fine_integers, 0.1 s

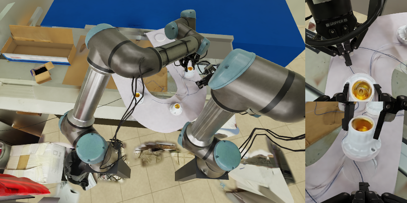R 467 -238 44, 38 38 -84, 71 -70 0, 1. L 526 -176 105, -41 -19 -89, -42 91 0, 44. Camera -144 39 942, 46 0 -89, 5 -100 2
46670,-23771,4447,-26058,-10854,-7573,115,52560,-17594,10518,5823,-26200,1396,4363

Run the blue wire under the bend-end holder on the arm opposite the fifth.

46830,-24063,3937,-25727,-11373,-7590,12,52571,-17588,10526,5822,-26197,1390,395
